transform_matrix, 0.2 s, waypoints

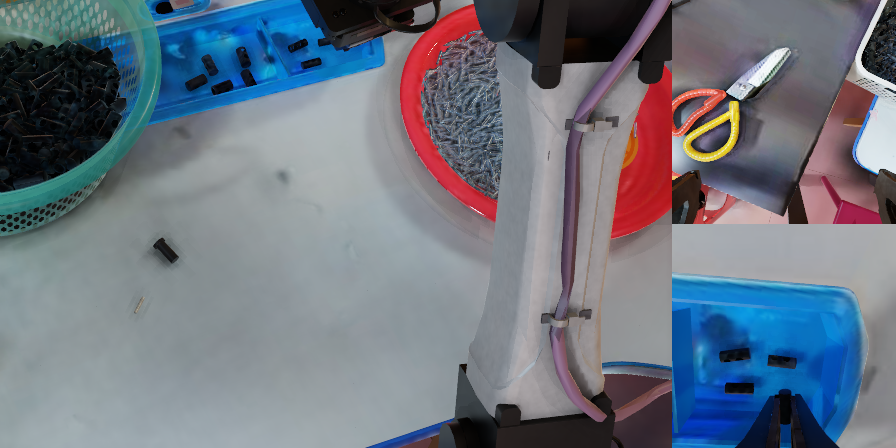R 344 -490 10, 18 -10 -98, -32 -94 4, 5. L 270 271 312, 47 0 -88, 1 -100 1, 90. Camera -16 97 765, 27 -49 -83, -74 -66 15
right matrix: 0.928 -0.325 0.180 0.344 -0.311 -0.945 -0.103 -0.490 0.204 0.040 -0.978 0.010; gripper: 0.005
left matrix: 0.880 0.010 0.475 0.270 0.012 -1.000 -0.002 0.271 0.475 0.008 -0.880 0.312; gripper: 0.090

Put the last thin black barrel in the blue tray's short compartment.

right matrix: 0.935 -0.308 0.176 0.343 -0.301 -0.951 -0.068 -0.488 0.189 0.010 -0.982 -0.001; gripper: 0.001
left matrix: 0.880 0.010 0.475 0.270 0.013 -1.000 -0.002 0.271 0.475 0.008 -0.880 0.312
